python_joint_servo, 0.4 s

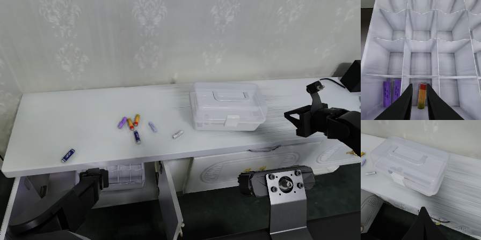R joints -86 81 93 -134 -87 -33 30, 506 -286 517, 77 27 -58, 34 -94 1, 0. L joints 38 -31 -76 50 75 16 -9, 643 307 74, 65 -1 -76, -4 -100 -1, 20. Torso joints 274. Base. Camera 81 193 1022, 64 -23 -73, -21 -97 12
right.servo_j([-1.494, 1.421, 1.622, -2.343, -1.522, -0.582, 0.519])
right.gripper.move(0.000)
left.servo_j([0.657, -0.549, -1.319, 0.875, 1.312, 0.286, -0.162])
left.gripper.move(0.020)
torso.move(0.274)
base.move(0.000, 0.000, 0.000)

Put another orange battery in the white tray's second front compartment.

left.servo_j([0.606, -0.663, -1.292, 1.132, 1.297, 0.435, -0.081])
left.gripper.move(0.019)
